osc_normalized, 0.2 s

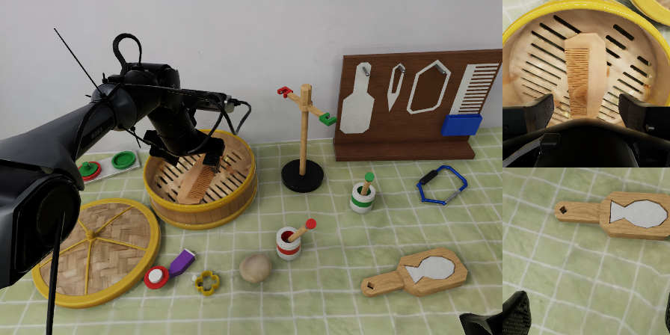R 170 -212 170, 55 19 -81, 31 -95 -1, 75. L 516 154 75, 29 -8 -95, 29 96 0, 79. Camera 18 20 539, 71 4 -70, -1 -100 -7

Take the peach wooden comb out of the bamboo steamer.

[0.000, 0.000, 0.000, 0.000, 0.000, 0.000, -0.49, 0.003, 0.002, -0.035, -0.008, -0.001, -0.006, -0.56]
